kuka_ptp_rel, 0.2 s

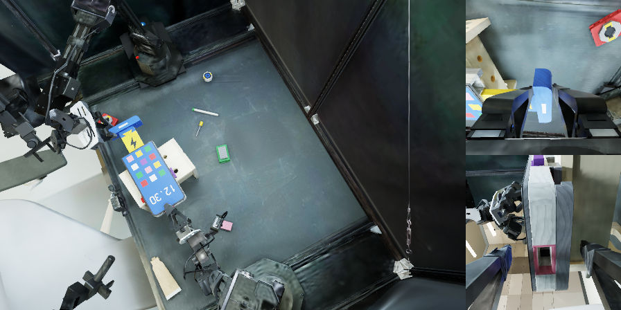R joints 40 9 66 34 -80 82, -154 -110 145, -13 99 1, -2 1 -100, 59. L joints -47 13 0 14 92 36, -221 185 159, 34 -2 -94, -6 100 -5, 24. Camera -40 -298 1037, 13 27 -95, 90 -44 0

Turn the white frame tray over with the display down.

R: PTP_REL {A1 0.11, A2 0.08, A3 -0.01, A4 0.22, A5 -0.07, A6 0.05}
R: GRIP(59.0)
L: GRIP(0.0)
